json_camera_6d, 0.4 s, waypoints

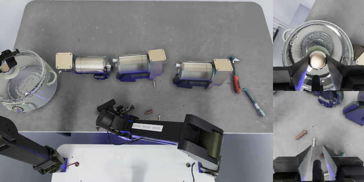R -108 91 843, -30 -24 92, 87 -47 16, 28. L -495 -87 721, -14 10 98, 87 -46 17, 45. Camera 861, 0 -35 -94
{"right": {"position": [-0.108, 0.091, 0.843], "rotation": [-0.392, -0.850, -0.352, 0.869, -0.468, 0.163], "gripper": 0.028}, "left": {"position": [-0.495, -0.087, 0.721], "rotation": [-0.473, -0.881, 0.024, 0.870, -0.462, 0.173], "gripper": 0.045}}

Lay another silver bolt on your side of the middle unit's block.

{"right": {"position": [-0.114, 0.090, 0.840], "rotation": [-0.392, -0.845, -0.362, 0.866, -0.472, 0.163], "gripper": 0.028}, "left": {"position": [-0.498, -0.092, 0.721], "rotation": [-0.458, -0.889, -0.010, 0.874, -0.453, 0.176], "gripper": 0.020}}
